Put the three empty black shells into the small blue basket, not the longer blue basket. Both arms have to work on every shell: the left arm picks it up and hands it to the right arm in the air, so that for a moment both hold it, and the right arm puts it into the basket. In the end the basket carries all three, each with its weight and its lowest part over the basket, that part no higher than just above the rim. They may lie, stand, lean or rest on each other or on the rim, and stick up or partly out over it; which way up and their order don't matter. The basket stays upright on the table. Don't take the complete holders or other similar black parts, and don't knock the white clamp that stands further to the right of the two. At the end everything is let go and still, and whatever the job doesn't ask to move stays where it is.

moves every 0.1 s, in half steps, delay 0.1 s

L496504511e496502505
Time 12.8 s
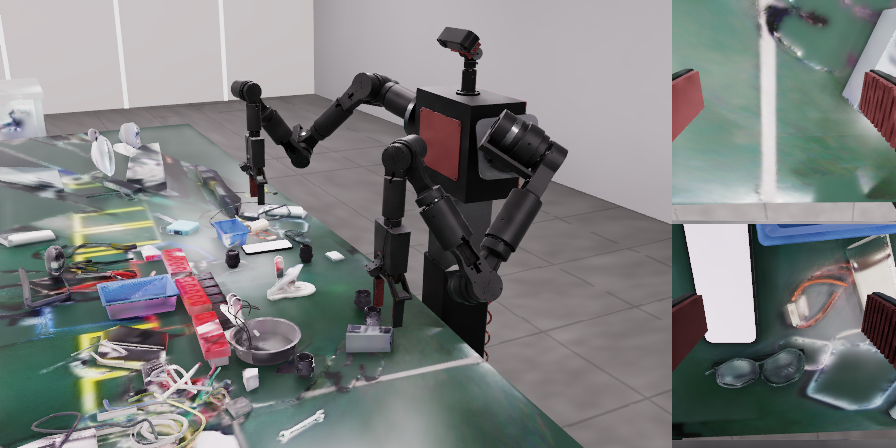C520 R433676787501600498463502593088e467644828 L529675585497600501463498593087e576648574

R496498499 L486514544503500497500e484506520
R494498498 L471524587e464510538
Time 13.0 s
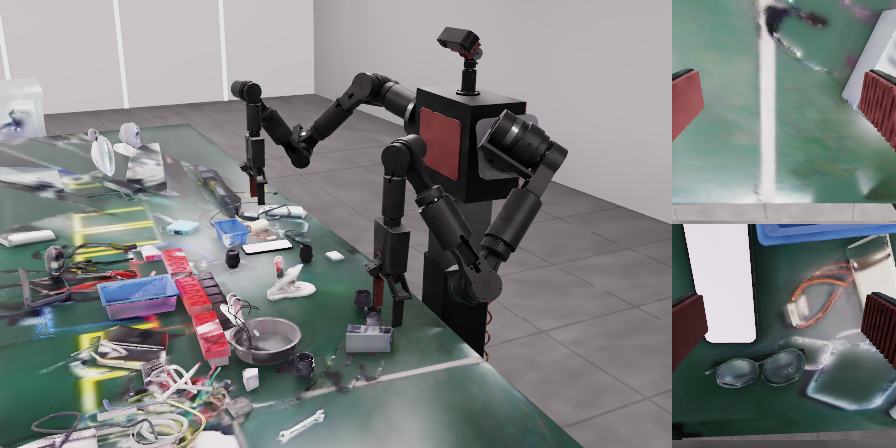C520 R433676787501600498463502593087e467644828 L528676587498600501462498593087e575648575

L462530629504502495500e450512558
L462532661503504493500e438510573
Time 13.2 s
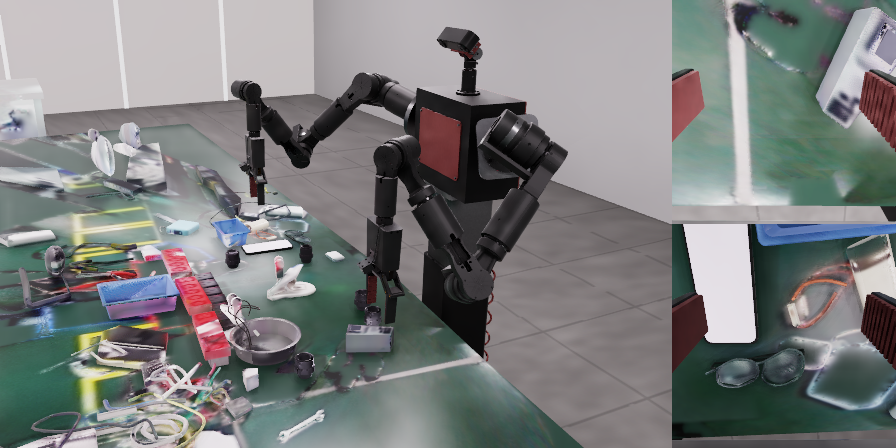C520 R433676787501600498463502593087e467644828 L524678597498600502461497592087e571649579

L468530680502504494500e434508584
L479526689499506497500e437504592
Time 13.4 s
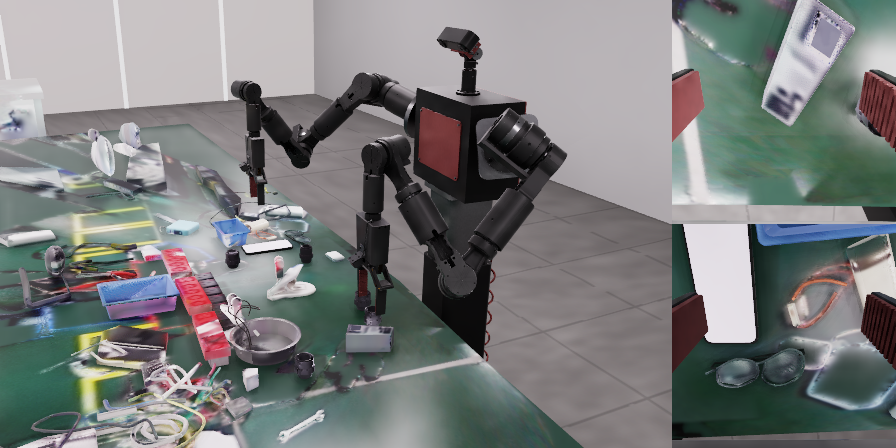C520 R433676787501600498463502593087e467644828 L520681613500600503461498592087e565650586

L494522686498508499500e441500593
L504518670497508501500e449494590
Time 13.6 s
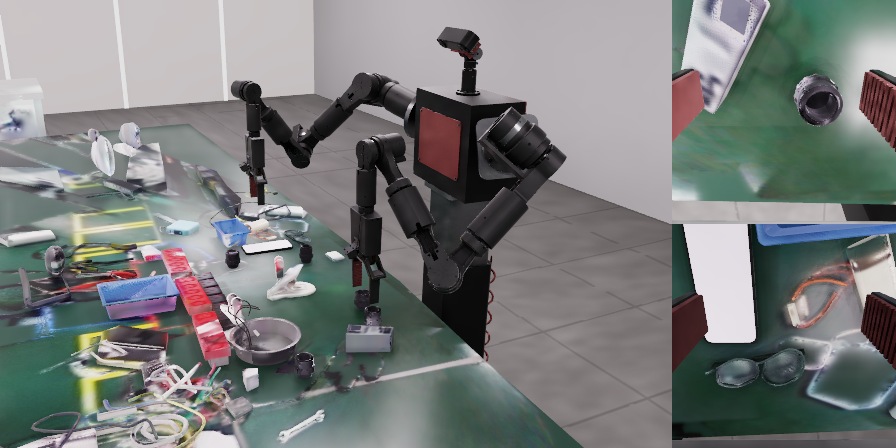C520 R433676787501600498463502593087e467644828 L518683632501600502461498592087e558650595

L514512644496506500500e459492581
L516508611496506500500e469492565
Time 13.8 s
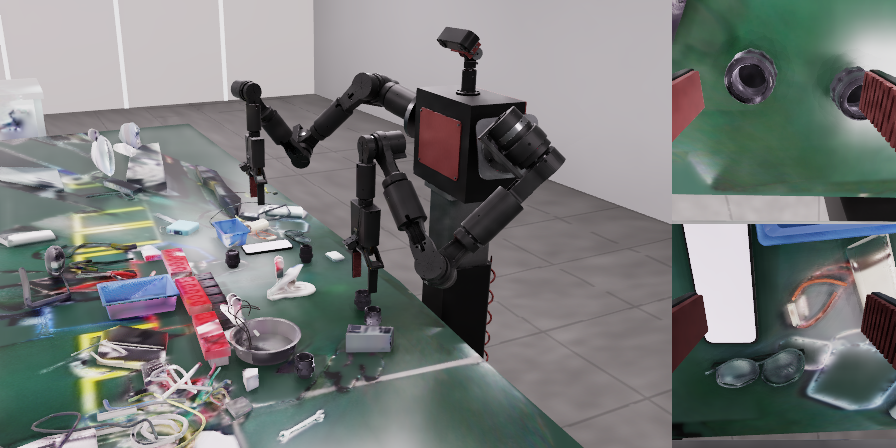C520 R433676787501600498463502593087e467644828 L518685648500600501462499592087e553649603

L513506567e482496540
L506504528e496500516
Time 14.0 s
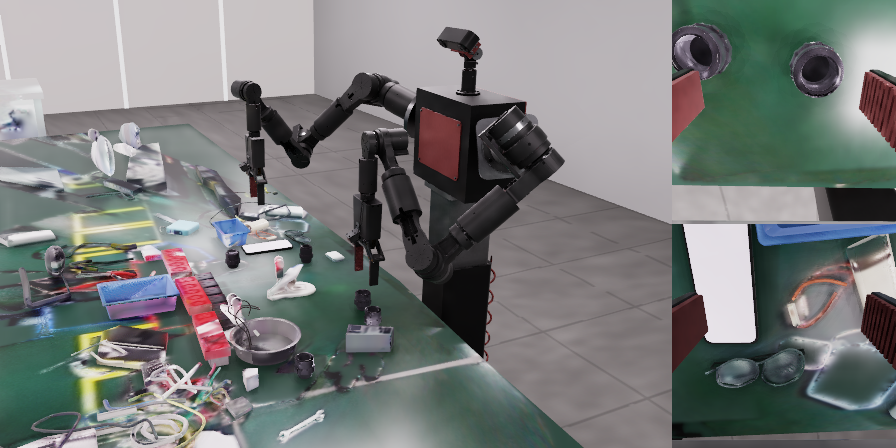C520 R433676787501600498463502593087e467644828 L520685658500600500464500593087e550648609

L504502506
L504502501
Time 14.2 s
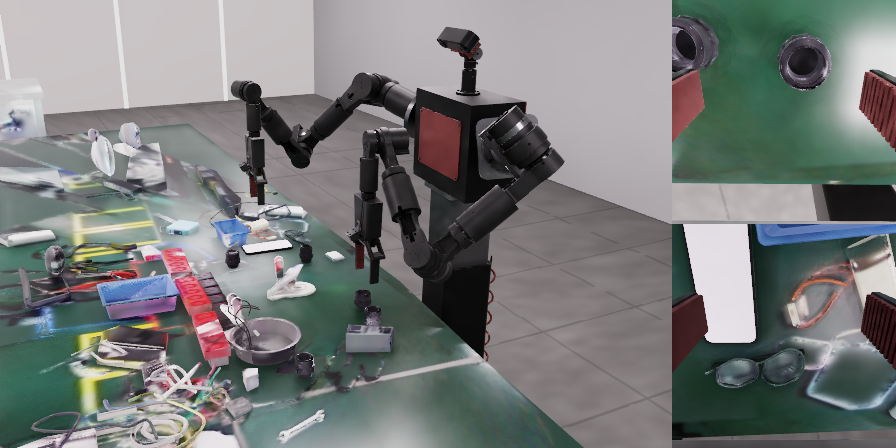C520 R433676787501600498463502593087e467644828 L520686660499600500464500593087e550648610

L504502501
L503502503
L503502503
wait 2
L499506504
L495510507
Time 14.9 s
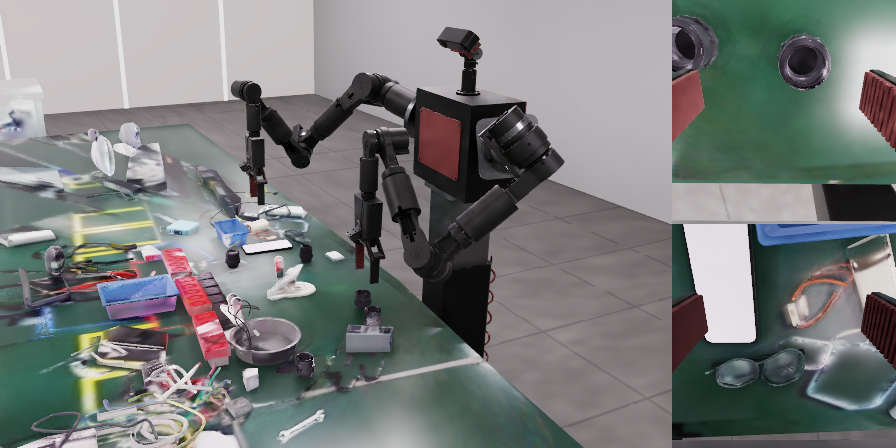C520 R433676787501600498463502593087e467644828 L520686660500600500464500593087e550648611

L495516509500500500491
L496520511500500500491
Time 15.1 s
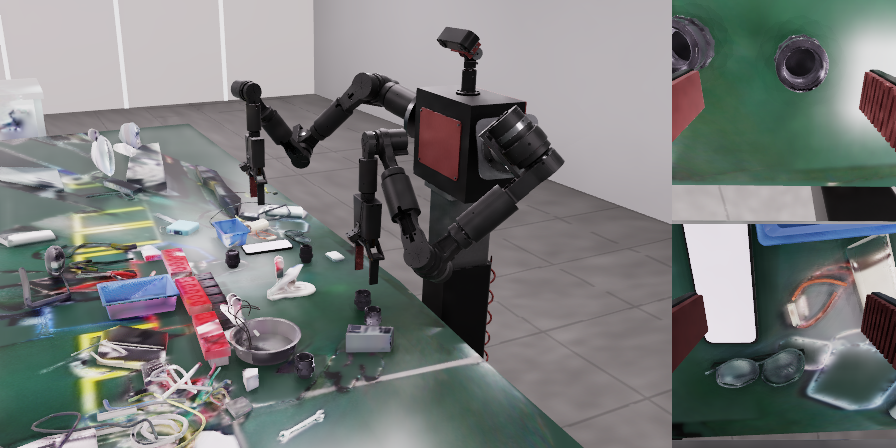C520 R433676787501600498463502593087e467644828 L519687661500600500464500593087e550648611

L496522511500500500489
L496522509e504500491
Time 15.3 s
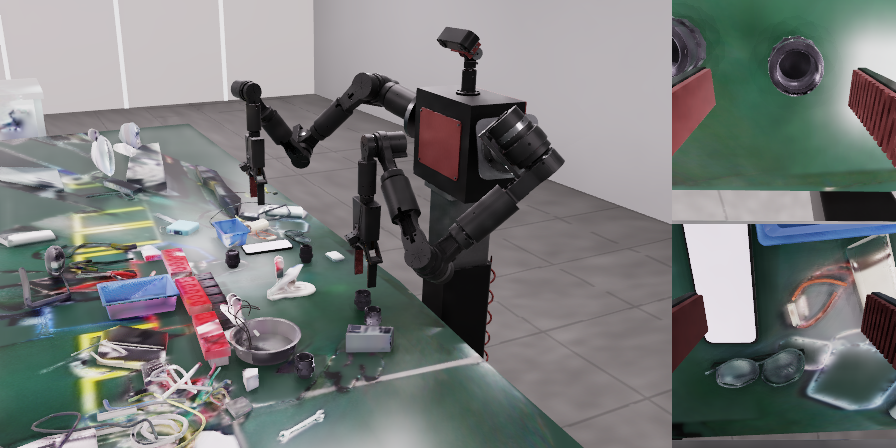C520 R433676787501600498463502593087e467644828 L519689662500600500464500593077e550649611

L496524509500500500494e504500489
L496524505500500500494
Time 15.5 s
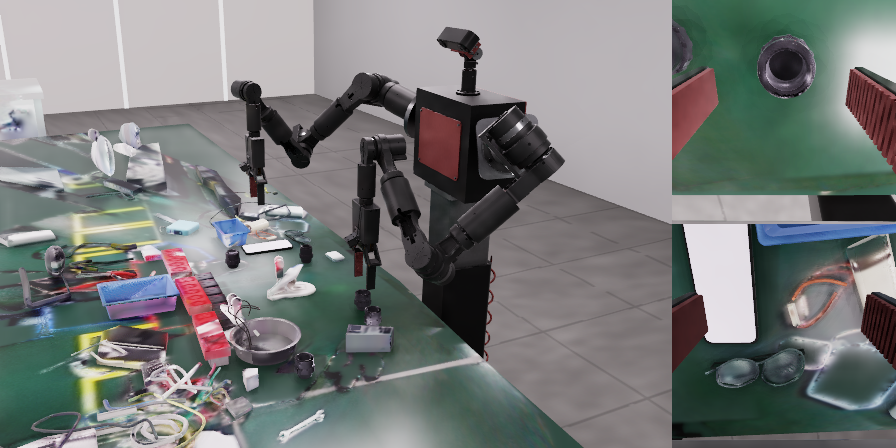C520 R433676787501600498463502593087e467644828 L519691664499600500464500593074e551649610

L499524504500500500491
L499524502
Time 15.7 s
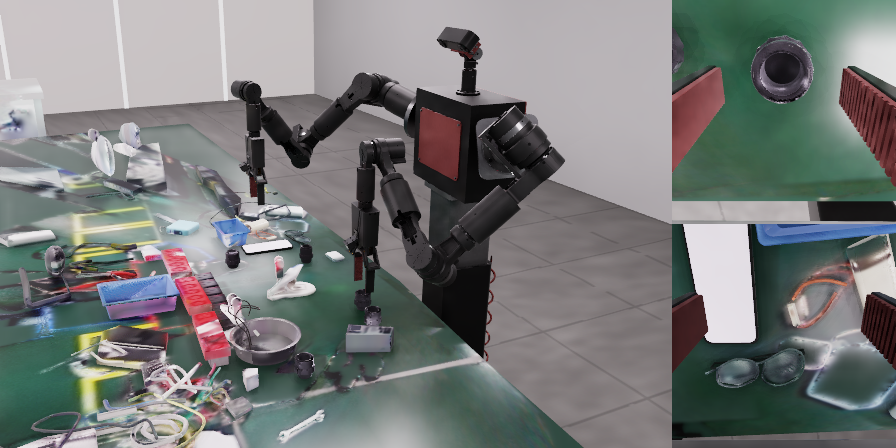C520 R433676787501600498463502593087e467644828 L518694665499600500464499593068e551649609

L500526500
L500526500
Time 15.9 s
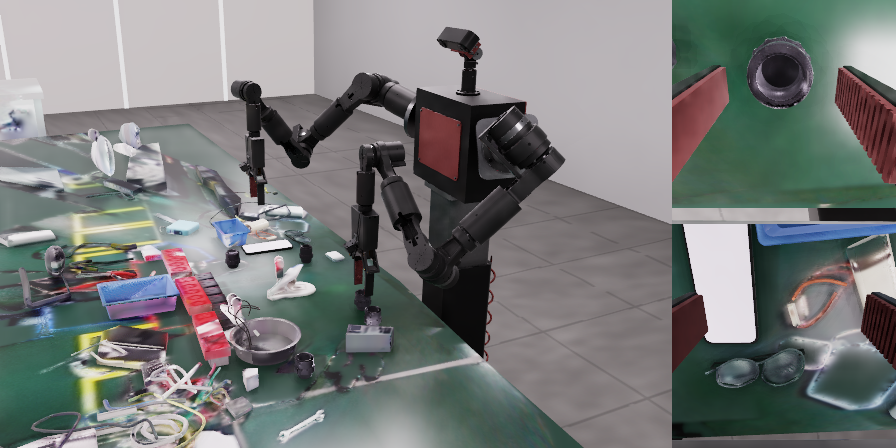C520 R433676787501600498463502593087e467644828 L518696665499600500464499593064e552650609

L502526501
L502526501
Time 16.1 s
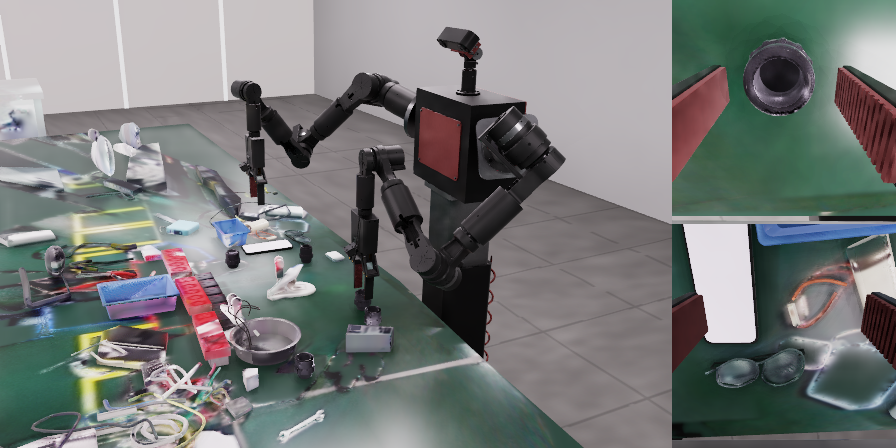C520 R433676787501600498463502593087e467644828 L518699665499600500464499593064e554651608

L501520498500500500492
L501512498500500500492
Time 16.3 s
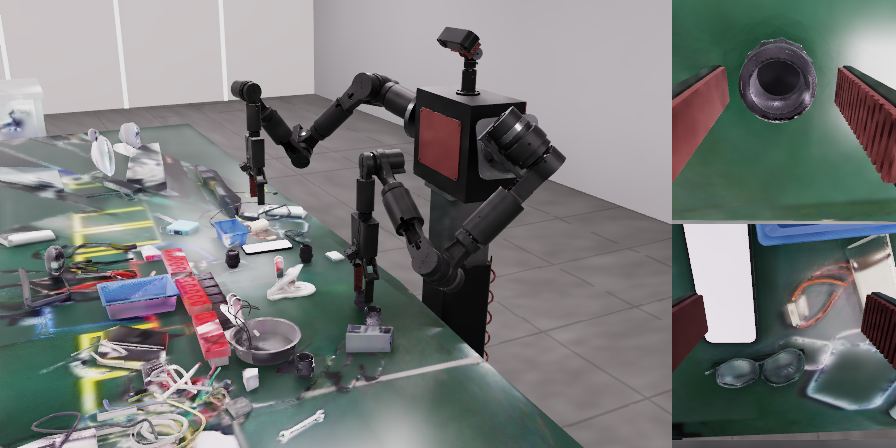C520 R433676787501600498463502593087e467644828 L518701665499600500464499593063e555651607

L500506500500500500462
L500502500500500500470
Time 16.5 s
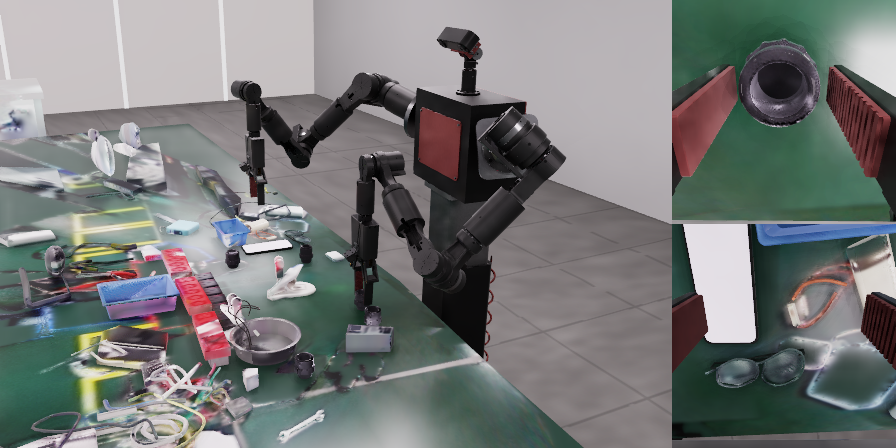C520 R433676787501600498463502593087e467644828 L518702665499600500464499593050e555652607

L500500500500500500480
L502500501500500500485
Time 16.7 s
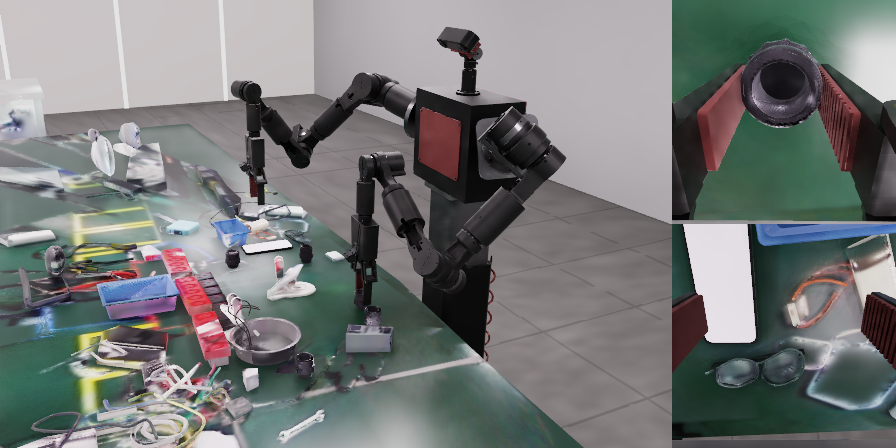C520 R433676787501600498463502593087e467644828 L518702665499600500464499593041e555652607

L500502500500500500485
L500502500500500500485
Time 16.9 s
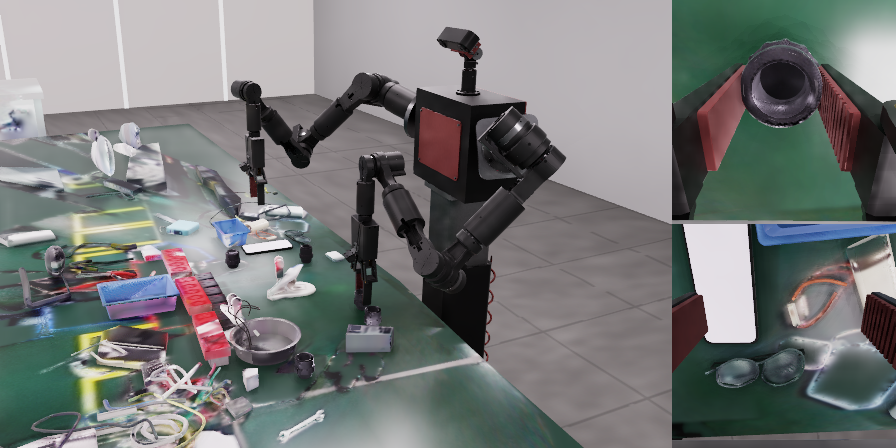C520 R433676787501600498463502593087e467644828 L518702665499600501464499593040e555652607

L500486500
L500472500
L499440502
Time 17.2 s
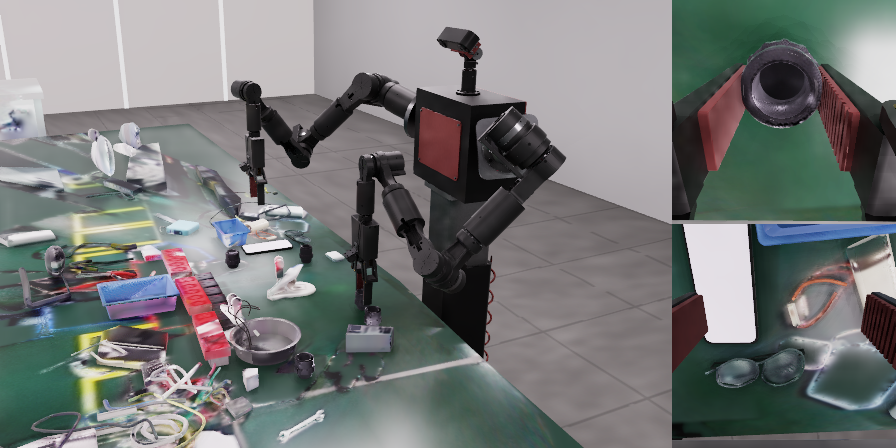C520 R433676787501600498463502593087e467644828 L518701664500600500464500593040e555651607

L499414502
L497400503
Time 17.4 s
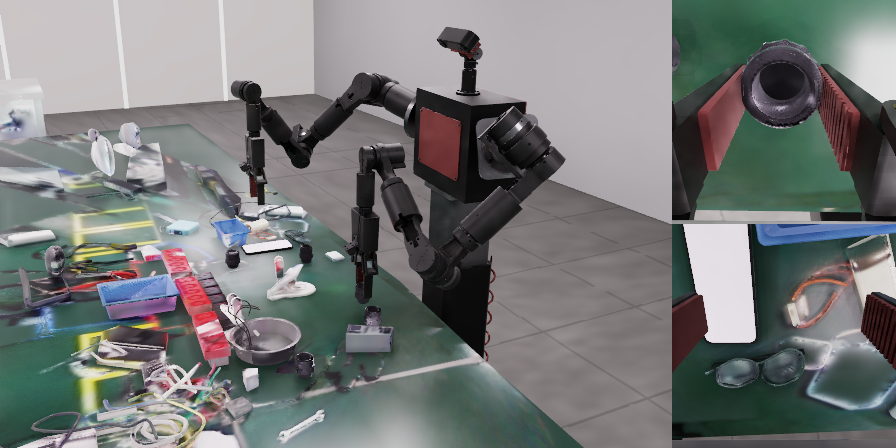C520 R433676787501600498463502593087e467644828 L518694664500600500464500593040e552649609

L497398503
L497422503
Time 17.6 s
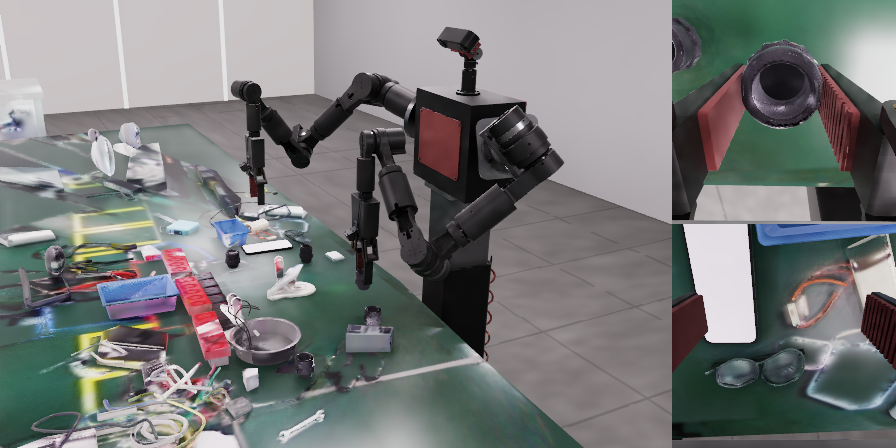C520 R433676787501600498463502593087e467644828 L518684664500600499463500593040e547646613

L498446506e463460501
L499474502e476472489
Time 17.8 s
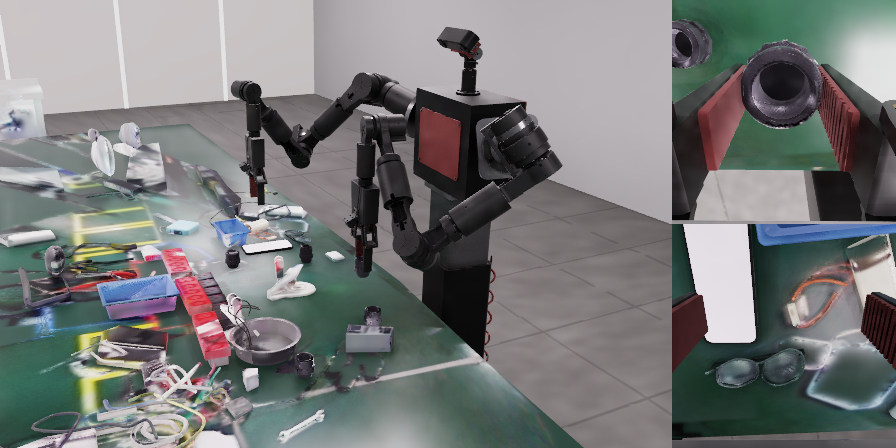C520 R433676787501600498463502593087e467644828 L518677664500600500464500593040e543642615

L496490499
hold
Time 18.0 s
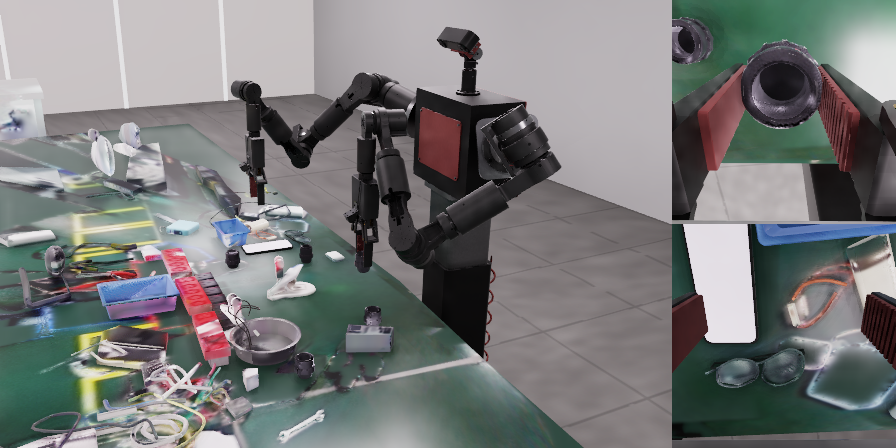C520 R433676787501600498463502593087e467644828 L518674665499600500464500593040e541640614

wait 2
R505494491497492501500 L493496506506500502490
R506488483492486503500 L487490512513500505490
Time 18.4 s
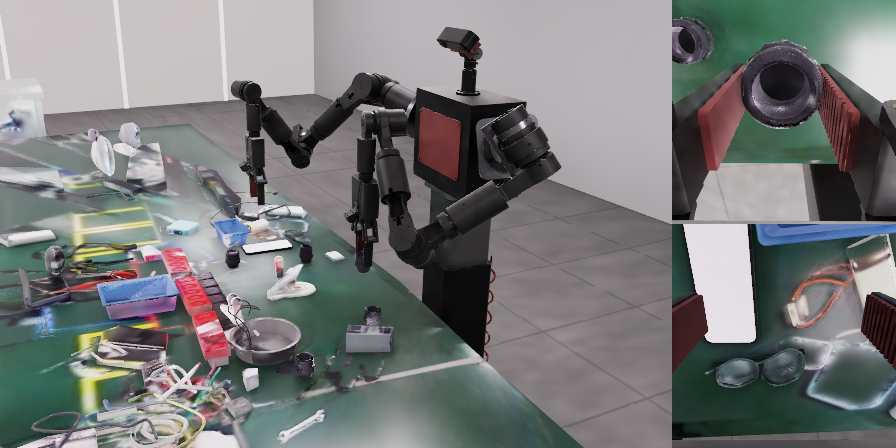C520 R433676787501600497462503592087e467644828 L518674665499600501464499593040e541640614

R514474464487478506500 L469474527524500509490
R519464450484470509500e489486511 L451460539532500512490e501494470
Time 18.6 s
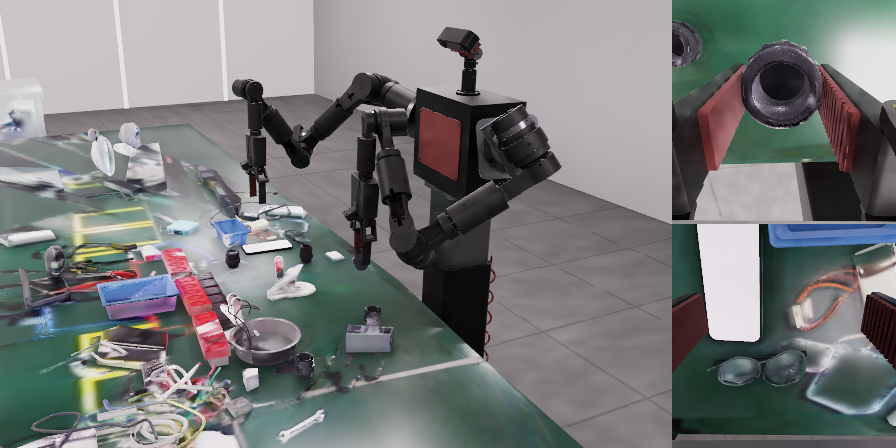C520 R434674784499600494456505590087e467644828 L516673667497600507465492593040e541640612

R522458442482466508495e486482514 L445456543534498513490e502496471
R521456446482466508495 L446456541534498513490
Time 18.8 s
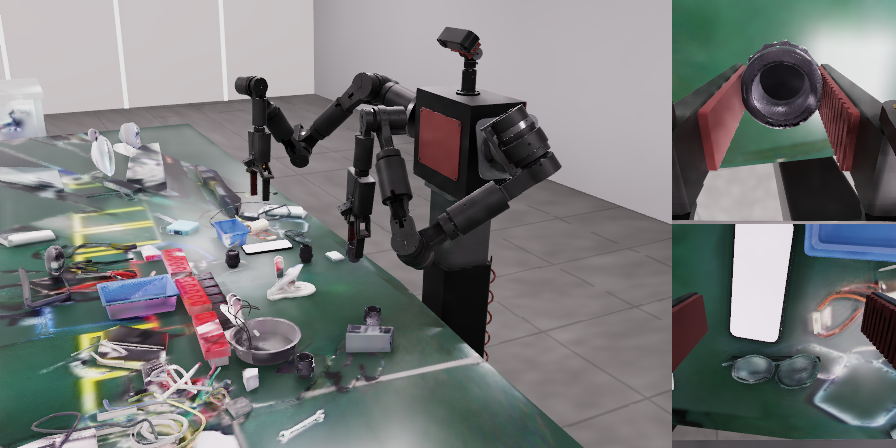C520 R436670779498599487446509584087e466643828 L511669671493598519465480592040e542640609

R521458444482468508494 L446456541534500513490
R522456442481468510500e486484503 L446456541534498513490
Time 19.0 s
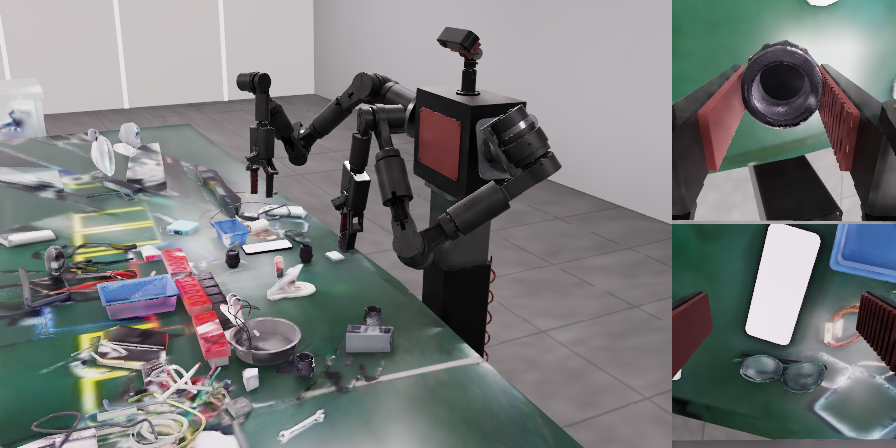C520 R438666773497598481436513576082e465642828 L505664676488594531467467589040e542640607

R522456442482468508500e485478511 L448456542534498513490
R521456446484466509500 L448456542534500513490
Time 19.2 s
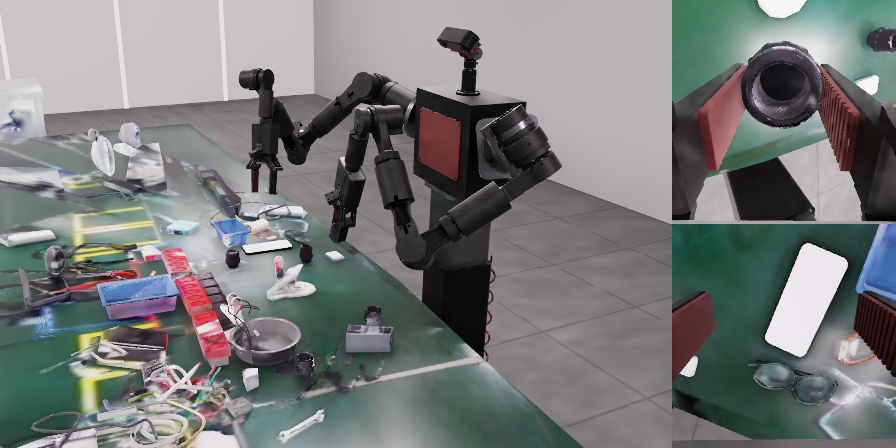C520 R441662767497596474427516567081e464641828 L500659681484589542469455584040e544642606

R521458444484466509500 L448456542534498511490
R522458442482468508500 L449456543532498510490
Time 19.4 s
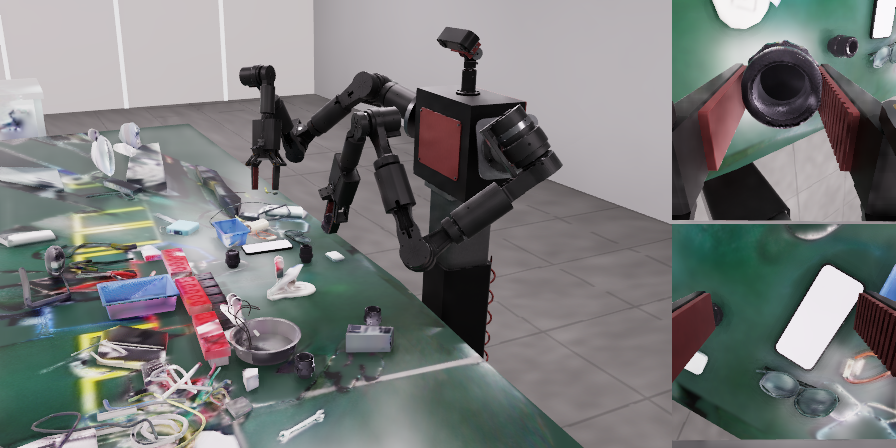C520 R443657761497595468419517556081e462639828 L494654685479583552472444578040e546644605

R522456442482468508500e489482502 L449456543527500508490
R524456443482468508500e487480506 L449456543521500506490
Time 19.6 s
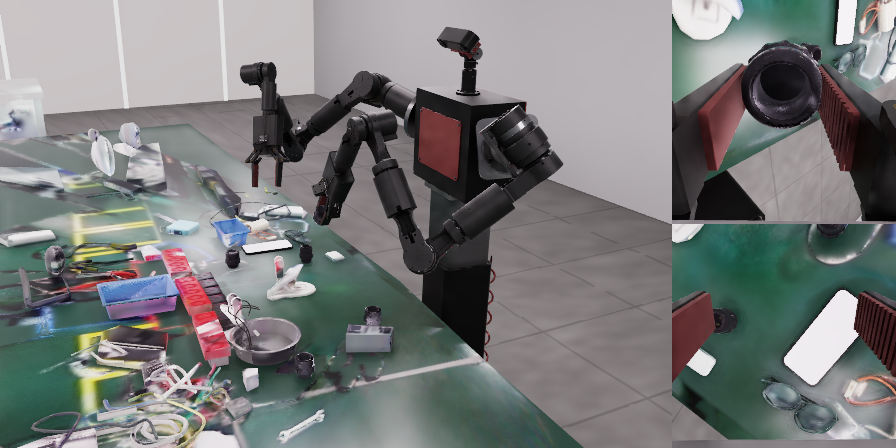C520 R445653755499592461412518545081e461638826 L489650689476576561474435571040e547645605

R522456447482466508494 L449456543509498504490
R522456447482466508494 L449456545
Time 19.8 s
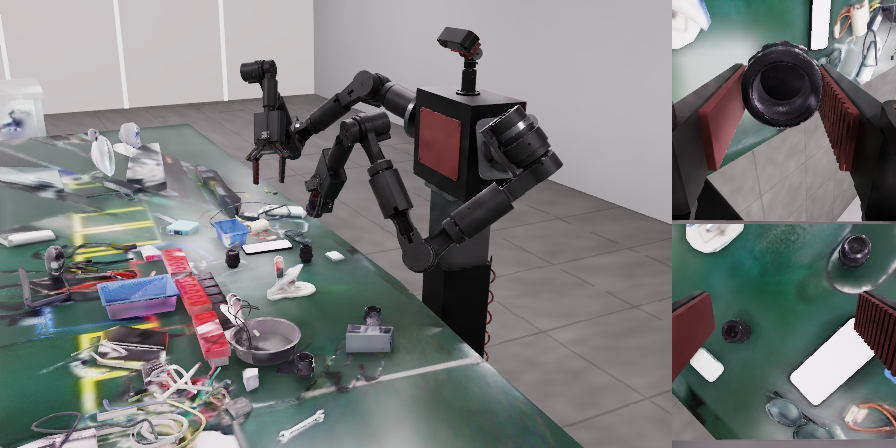C520 R447648750501589455407517532080e460636826 L484646693475572565475430567040e546644607

R521456444482468508494 L449454545
R524456443482468508500 L449454545
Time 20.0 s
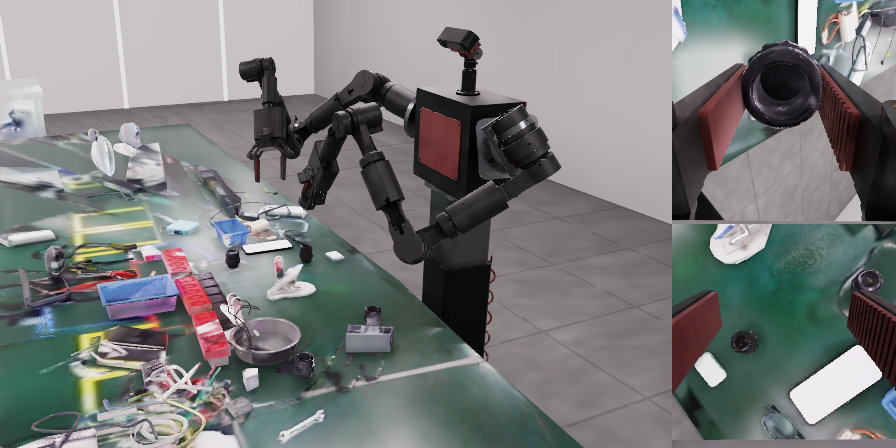C520 R449644744504586450403515520074e459635824 L479642698475571565475430567040e541640611

R523456445483468506500 L451452545
R523456445483468506500 L452452546
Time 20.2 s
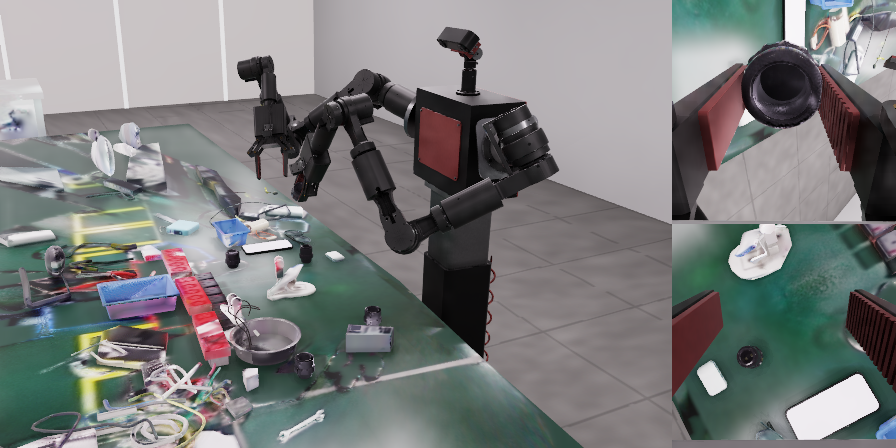C520 R451640738507583445401513507074e459634822 L473637702475571565475430567040e536635614

R523456445482468508500 L454454547
R522456447482468508500 L454454547
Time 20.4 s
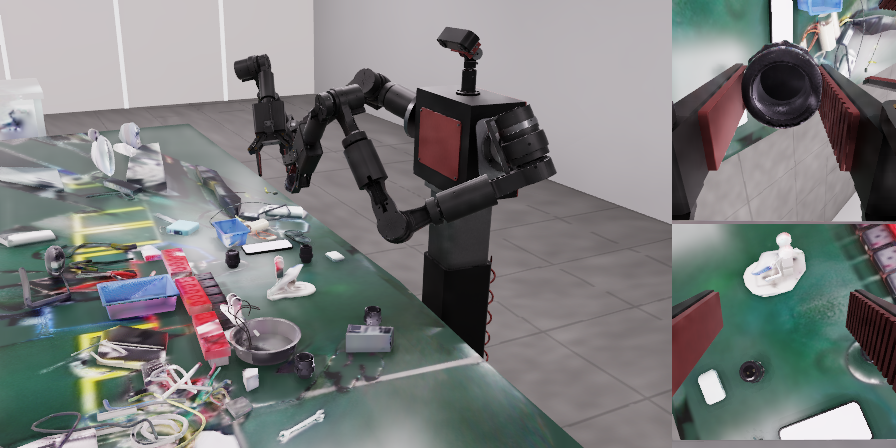C520 R454635733512580441401510494074e458633819 L469633707474571565474430566040e532629617

R521456450483468506500 L461454547e467438520
R520456452483468506500 L466452549e469436518
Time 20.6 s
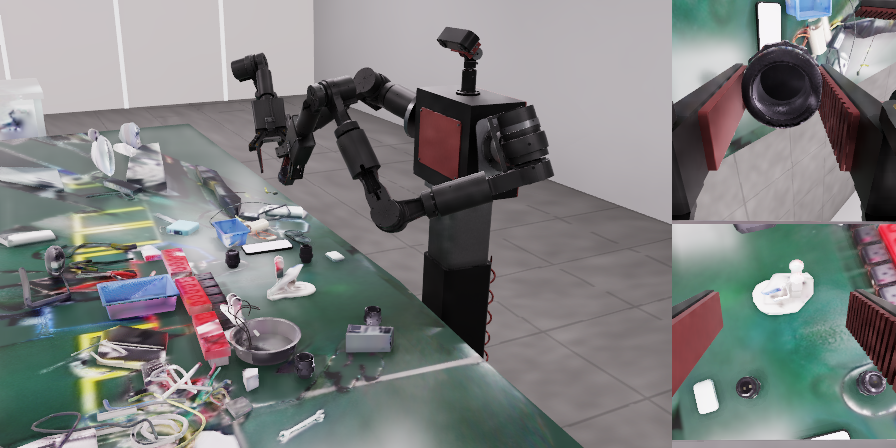C520 R456631727517576438402506481074e457632816 L464628711475571566475430566040e529624620

R516464463485476505495 L475460542
R511470472490482503495 L482468536
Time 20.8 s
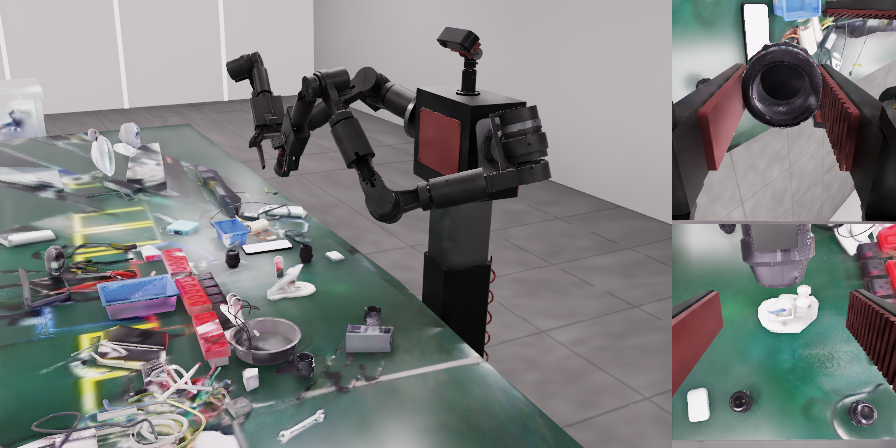C520 R458627723522573435405502470073e457630813 L461624716474571565475430567040e526618622

R507480481496490500500 L491480524
R505486487 L496486516
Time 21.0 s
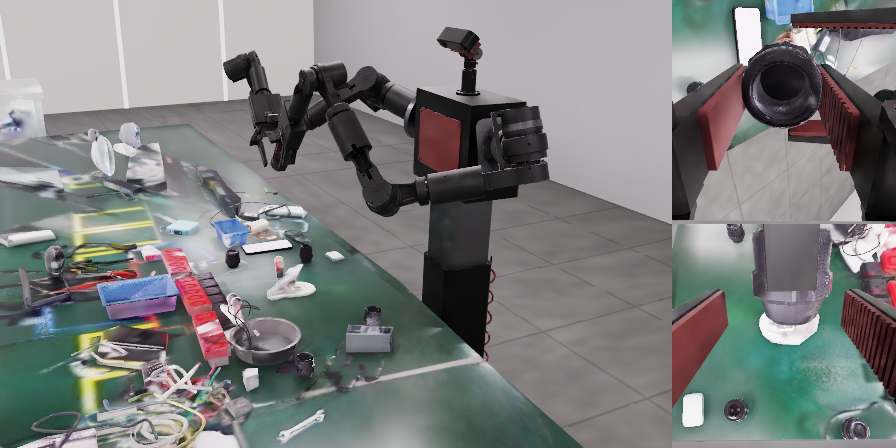C520 R459624720525571434406500465068e456629811 L459621719474571565475430567040e525614624

R502494494500500500460 L499492508e495486490
R501496498500500500460 L499494504e497486484
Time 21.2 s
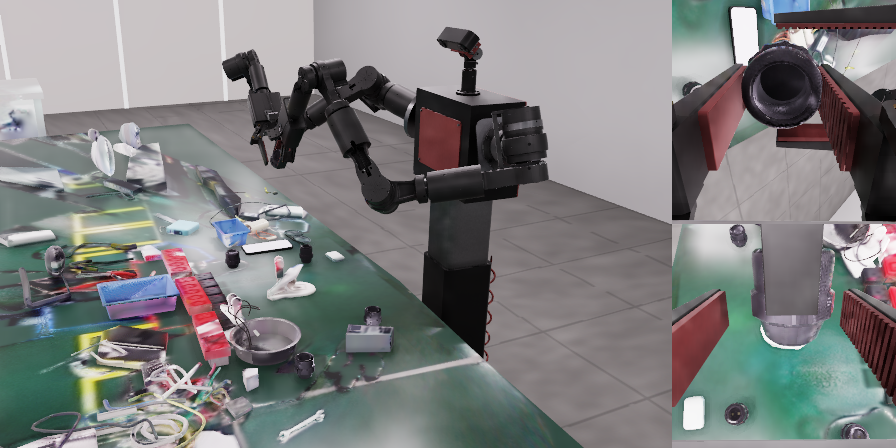C520 R459623719526571434407501464063e456628810 L459620721475571566475430567040e524613625

R500498500500500500467 L497498497
R500498500500500500483
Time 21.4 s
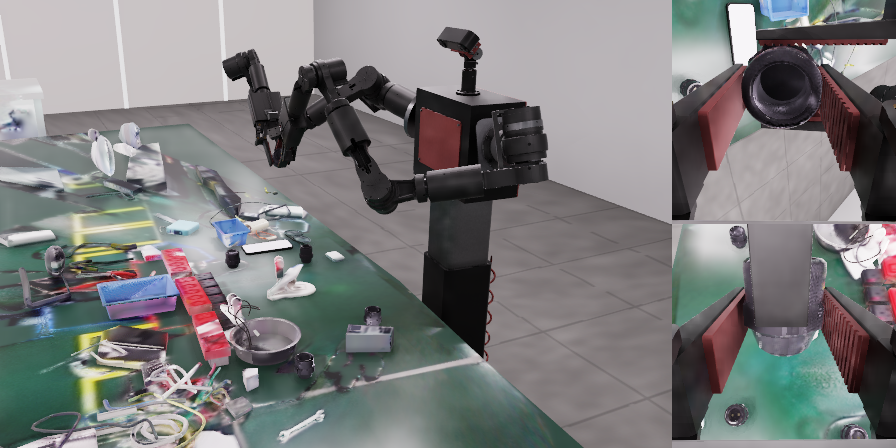C520 R459623719526571434407500464042e456628810 L460620721475571566475430567040e524612624

R500500500500500500483
R500500500500500500483
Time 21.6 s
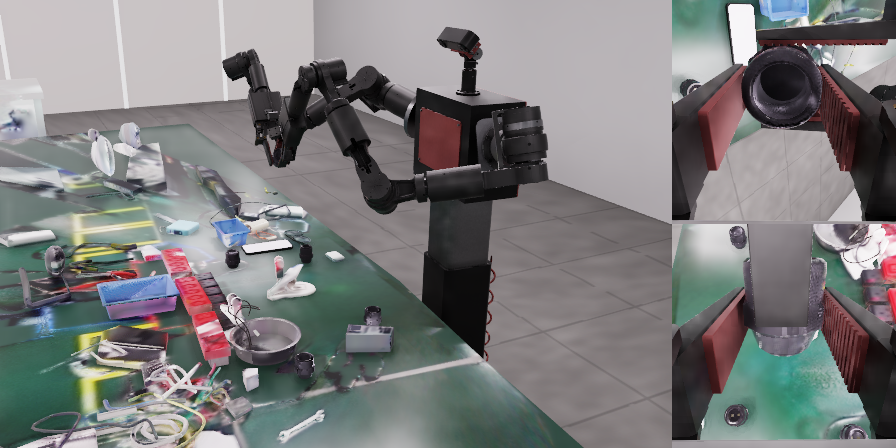C520 R459622719526571434407500464042e456628810 L459620721475571566475430567040e524612624

L500498500500500500529
L501498498500500500529
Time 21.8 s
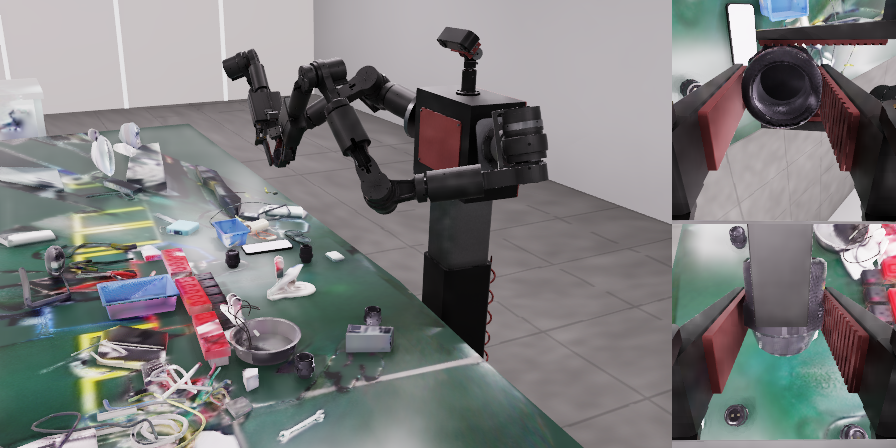C520 R459622719526571434407500464042e456628810 L459620721475571566475430567042e524612624

L504488489500500500525
L507480481500500500507
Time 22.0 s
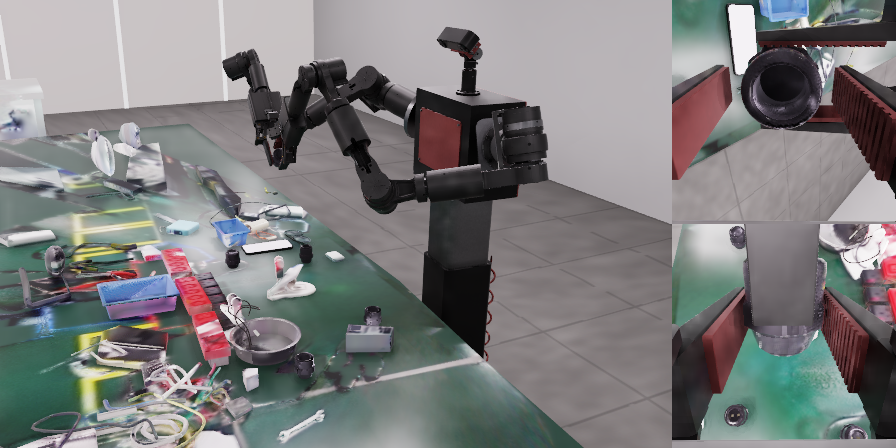C520 R459622719526571434407500464042e456628810 L459619721475571566475430567064e524611623

L513462466
L518448453
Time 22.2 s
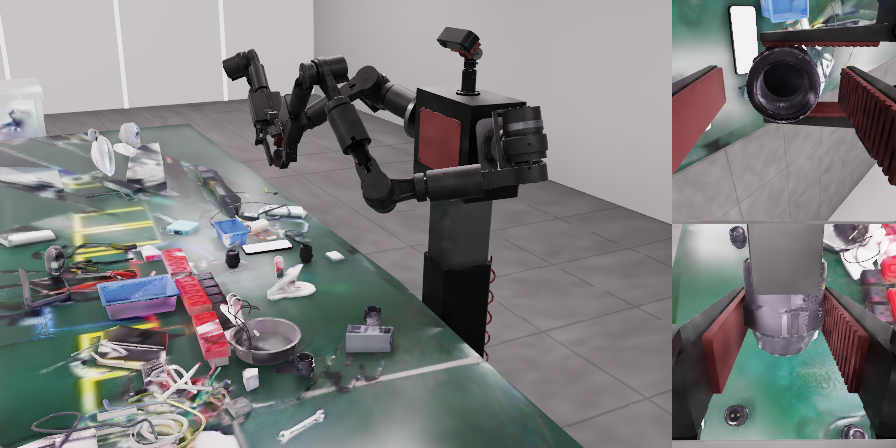C520 R459622719526571434407500464042e456628810 L460617718475571565475430567068e524610622

L510464468
L502486488
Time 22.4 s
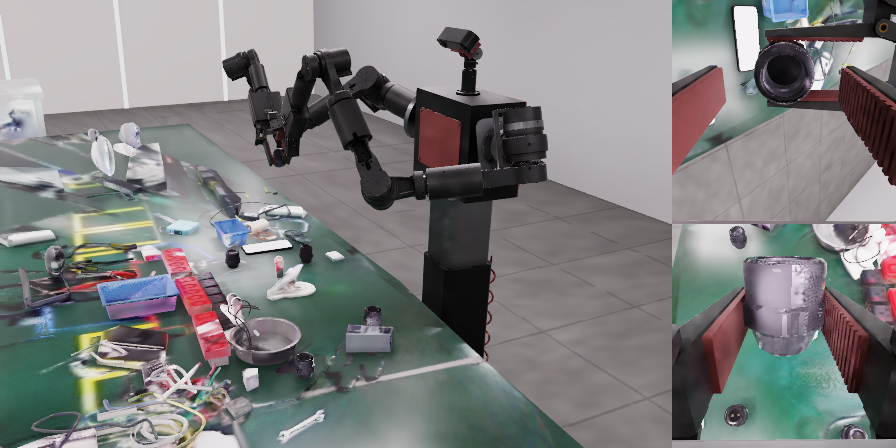C520 R459622719526571434407500464042e456628810 L462612714474571565475430566068e523608620

hold
hold
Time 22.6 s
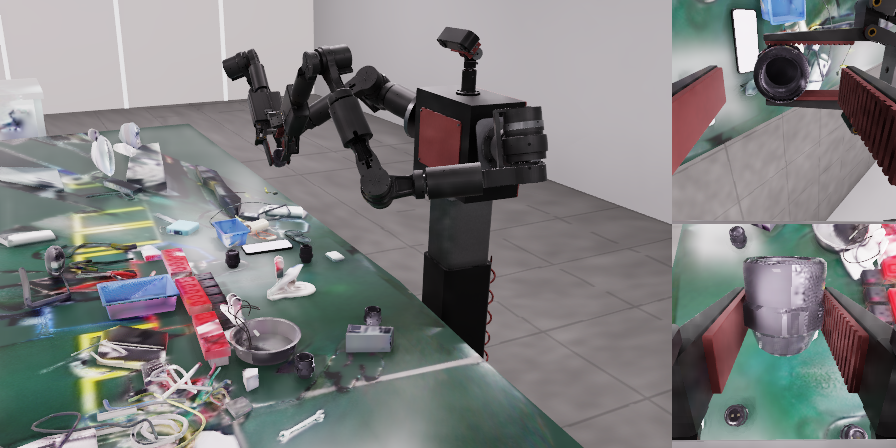C520 R459622719526571434407500464042e456628810 L462610713474571566475429566068e523607619

R483516504506510496490e500502506
R440558522520532486490e502508524
R389614554539560476490e502512546
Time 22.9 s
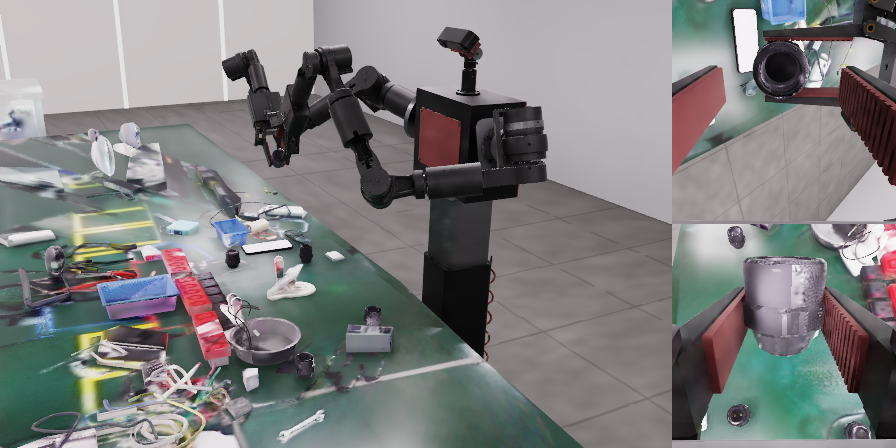C520 R457625720524572435405505470042e456628811 L462611713474571565475430566068e523607619

R353664600554584469490e505516566
R340694651565600469490e507516578
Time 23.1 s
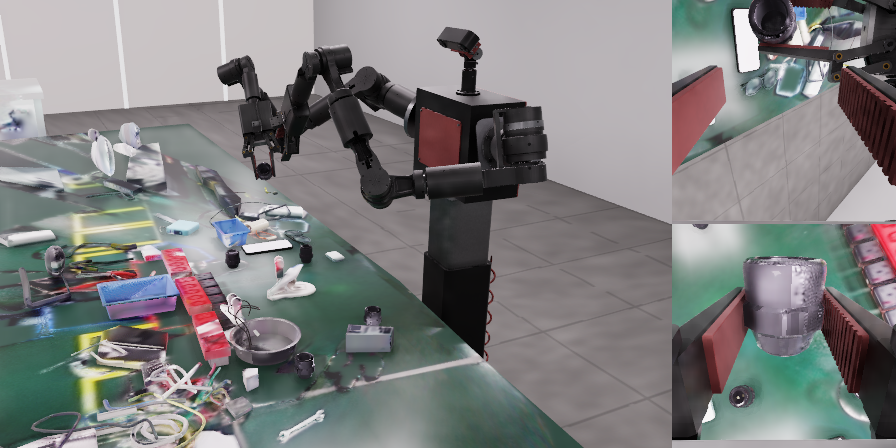C520 R444638726516580442402517497042e456629816 L462611713474571566475430566068e523607619

R346700698570606473490e509512583
R370682729569602481490e510506581
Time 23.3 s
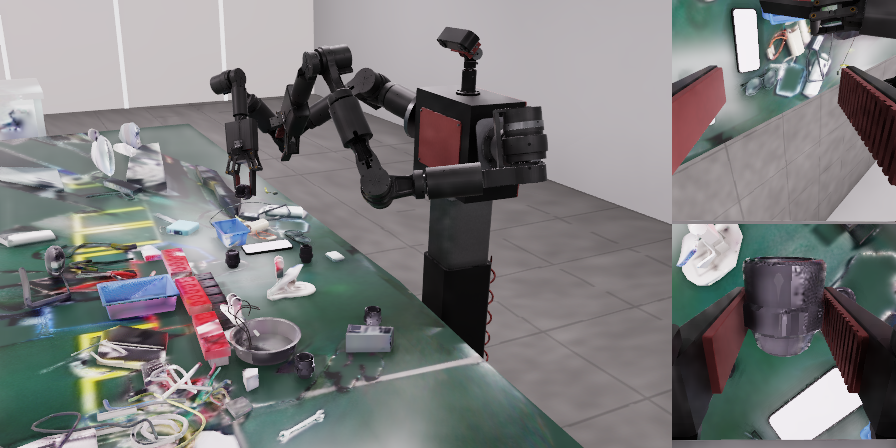C520 R427658742507591458411524539042e457631824 L462611713474571565475430566068e523607619

R403648733562592489490e513504573
R437604701551572496490e510502557
